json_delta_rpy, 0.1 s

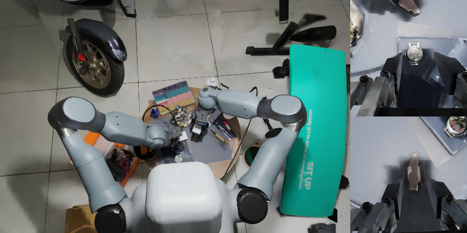R 361 -123 21, -31 14 -94, 41 91 0, 31. L 314 -35 56, 10 -40 -91, -97 -25 0, 40. Camera 27 14 1258, 34 -2 -94, -8 -100 0

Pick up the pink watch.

{"right": {"position": {"x": 0.2, "y": -0.2, "z": -2.9}}}
